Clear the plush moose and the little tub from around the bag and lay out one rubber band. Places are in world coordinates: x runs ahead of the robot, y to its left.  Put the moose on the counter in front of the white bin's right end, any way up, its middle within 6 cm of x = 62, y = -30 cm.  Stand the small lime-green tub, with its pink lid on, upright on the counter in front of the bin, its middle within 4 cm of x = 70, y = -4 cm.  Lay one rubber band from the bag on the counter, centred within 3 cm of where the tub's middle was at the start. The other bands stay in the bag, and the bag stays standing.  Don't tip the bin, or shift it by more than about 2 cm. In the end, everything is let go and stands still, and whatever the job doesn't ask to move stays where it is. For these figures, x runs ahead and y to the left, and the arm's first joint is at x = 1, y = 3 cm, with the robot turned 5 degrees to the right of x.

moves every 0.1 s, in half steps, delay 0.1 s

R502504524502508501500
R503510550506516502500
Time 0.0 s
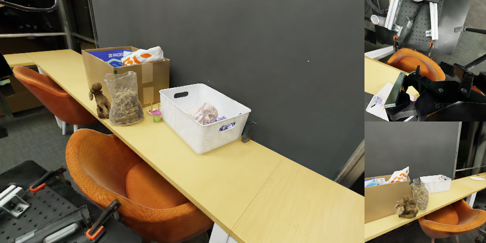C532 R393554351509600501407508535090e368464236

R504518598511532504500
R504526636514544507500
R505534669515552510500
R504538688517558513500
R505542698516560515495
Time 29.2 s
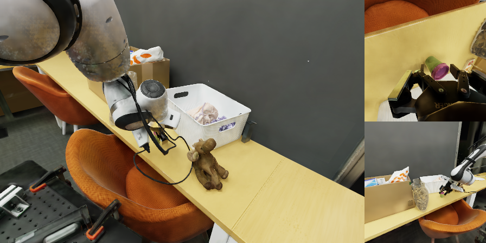C532 R481627419499585552448455572072e446498312

hold
R499478487
R500456477
R497426467
R491406456497504503500
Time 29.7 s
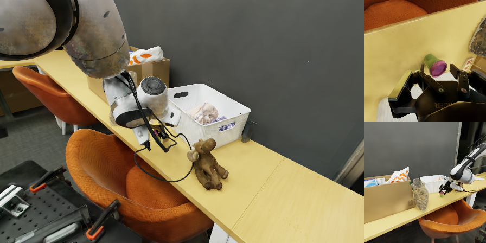C532 R482623420499585552448455573072e442494312

R469386474493520508500
R446374495487534512500
R425366523479548516495
R412358542477558517495
R408354551475566516494
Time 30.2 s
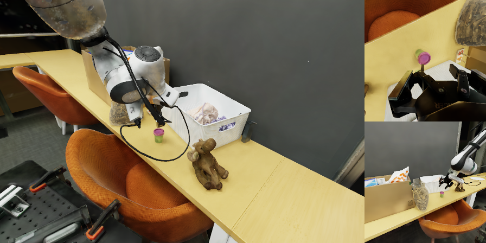C532 R477604421502589546465457583068e430481312

R414358553475568516500
R424374555472570517495
R431392559471572519500
R431420577470574518500
R426444594468574518500
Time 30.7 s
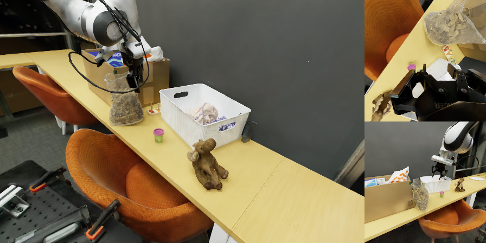C532 R458573434506595530511469595061e406470316

R419478613468574516500
R419508632469572514500
R428542629471562510500
R437564622474554507500
R460574600482538504500
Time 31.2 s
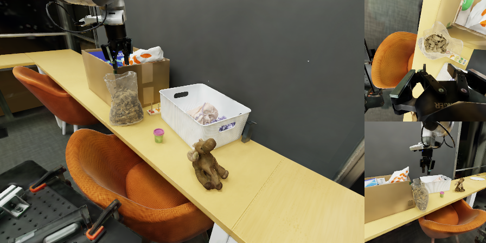C532 R437561450501599511555491583061e400479328

R474572580487528501500
R497562554493516502500
R510550536496508500500
R518540522
R517536513
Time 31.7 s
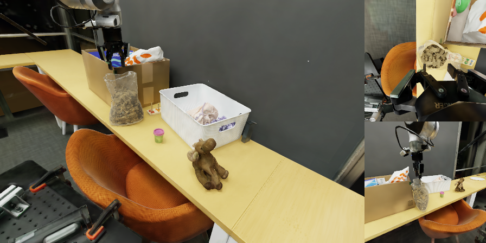C532 R430566460501600504566496575061e400495341

R515536510
R514540507
R512538507
R509530505
R502516505
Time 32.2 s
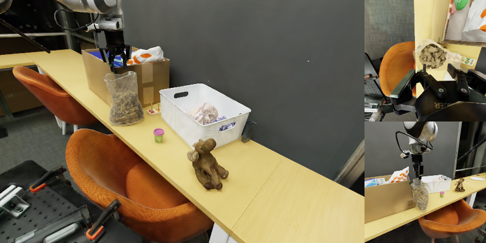C532 R432569461501600503567497574061e401499343

R499500504
R495492502
R494490500
R497494497
R498498493
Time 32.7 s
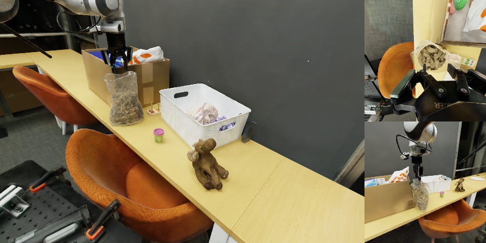C532 R432570463500600504567497574061e401501344

R500500494
R501500492
R498500493
R498500493
R498500493
R501522492
R504544491
R507570492500502500500
R509586499
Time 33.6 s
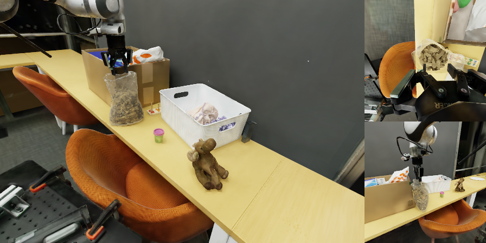C532 R432575461500600501567499574061e401501344

R509592504
R508594507
R507586511507500498500
R505580515507498498500
R504568517507498498500
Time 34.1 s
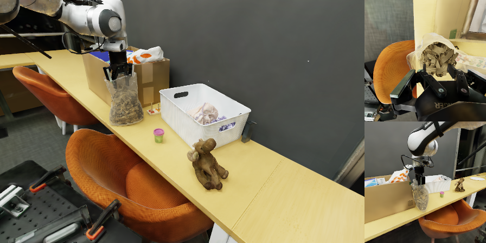C532 R432591459500600500568500573061e401502344

R506556519507498498500
R506548519507498498500
R507544520507498498500
R507532522507498498500
R507522522507498498500
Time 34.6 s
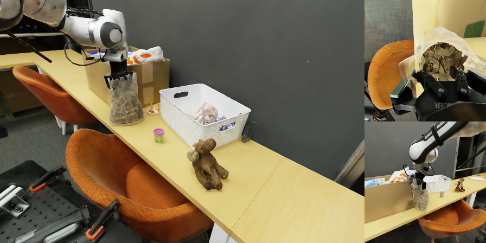C532 R432598458500600500568500573061e402504345

R507514522507500498500
R507510522507500498500
R507510522507500498500
R507510522507500498500
R506510519
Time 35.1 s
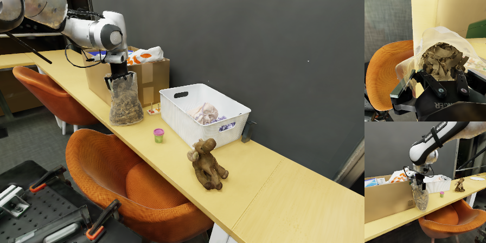C532 R433599459500600501568499573061e402504345

R503508514
R503506510
R504500508
R502498505
R503496503
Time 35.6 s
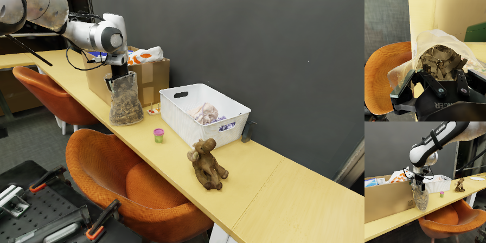C532 R433601461500600503568497573061e402506346

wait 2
R501500496
R500502496
R500500496
R497500497
R497500497
R497500497
R497500497
R497500497497498501460
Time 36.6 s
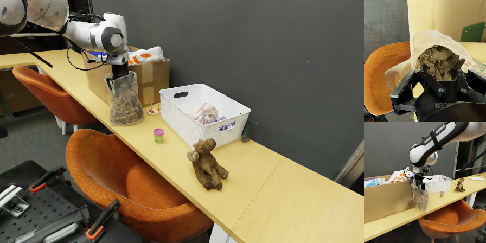C532 R433600461501600504568497573061e402506346

R497500497497498501460
R499498497500500500460
R500498500500500500460
R500498500500500500461
R500498500500500500470
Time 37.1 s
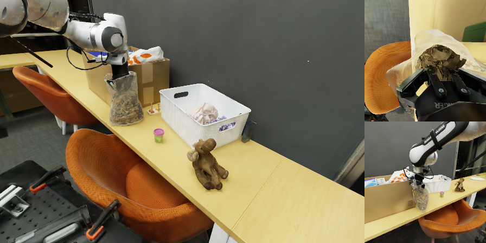C532 R433600461500600503568498574031e402506346

R500500500500500500470
R500500500500500500470
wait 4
R500482500
R500464500
R500448500
R500436496
R500428494
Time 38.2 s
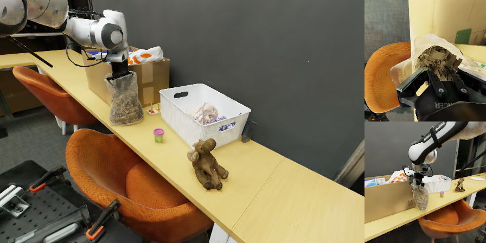C532 R433597462500600504567497574030e402506346

R499422491
R499414491
R499408491
R499402491
R499402491
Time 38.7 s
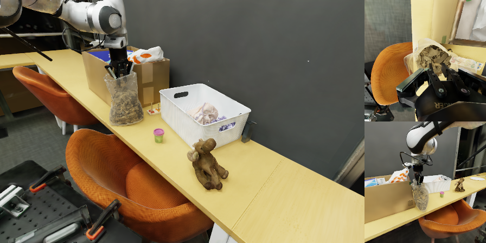C532 R433581462500600504567497574030e402502344

R499414491
R501428492
R503454493
R505476493
R507490494
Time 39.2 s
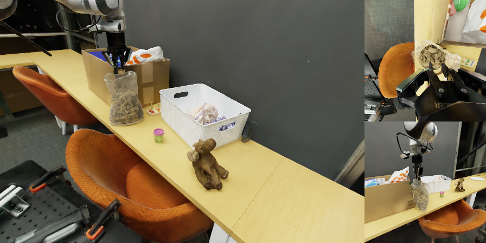C532 R432569462499600504566498575030e401500343

R507496494
R507498494
R506496496
R504496495
R503496497
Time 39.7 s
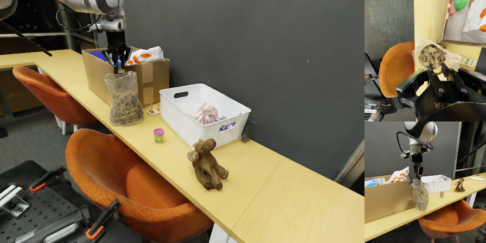C532 R432569462500600503567498574030e402500343

R501496496
R501498496
R501498496
hold
hold
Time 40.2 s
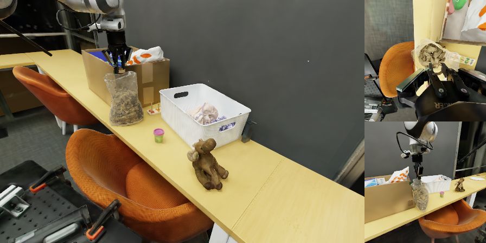C532 R433568462500600503568497574030e402500343

hold
hold
hold
hold
hold
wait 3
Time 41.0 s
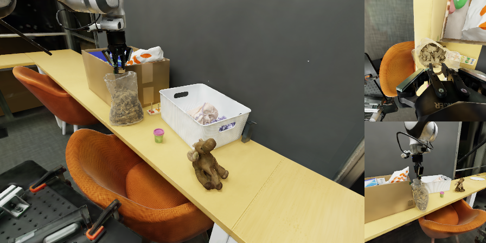C532 R433568461500600503568498574030e401500343

hold
hold
hold
R522500498505488498490
R542498490508478495490
R579496478515454489490
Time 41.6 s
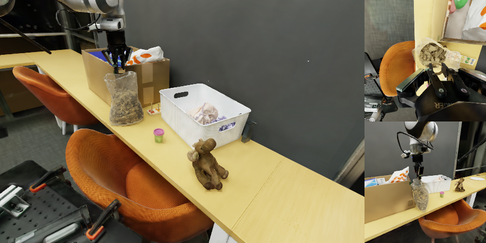C532 R433568461501600503566497575030e402498342

R607492465518438485490
R629492452522422482490
R641490442524414481490
R636508440527408480490
R627524441527406480490
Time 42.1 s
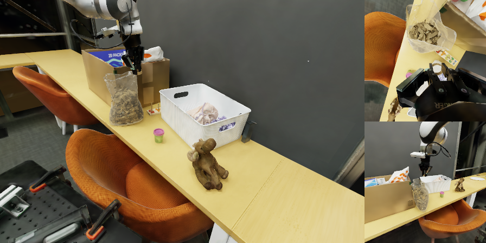C532 R456568456507598518530481593030e407488334

R603564449525408479490
R583596461527410480490
R558628477527418480490
R543648488526424482490
R535654503523434483490
